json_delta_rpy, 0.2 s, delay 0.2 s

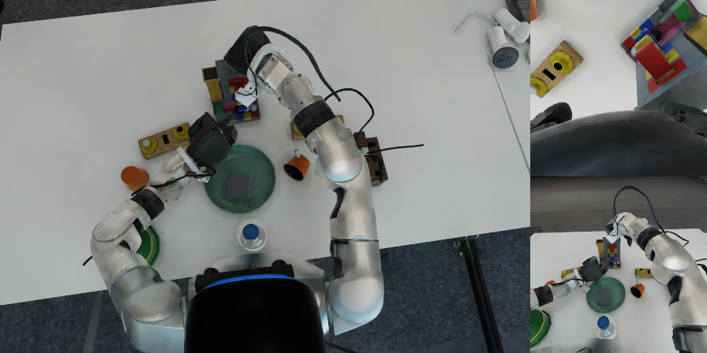R 452 -40 173, 12 -19 -97, 64 76 -7, 84, tips -30 34 121, -30 133 122, -53 48 55. L 399 84 60, 80 9 -60, 12 -99 0, 28, tips 25 62 121, 29 107 118, 58 47 55. Camera 61 -17 725, 29 -3 -96, -10 -100 0

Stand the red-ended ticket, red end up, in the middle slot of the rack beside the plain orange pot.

{"right": {"position": {"x": -1.0, "y": -3.9, "z": 0.9}, "rotation": {"roll": 2.2, "pitch": 2.3, "yaw": -3.8}, "grip": 0.94}, "left": {"position": {"x": -1.5, "y": -12.8, "z": 15.6}, "rotation": {"roll": 0.4, "pitch": -3.5, "yaw": -0.1}, "grip": 0.41, "index": {"index_x": 0.3, "index_y": 1.1, "index_z": 0.2}}}
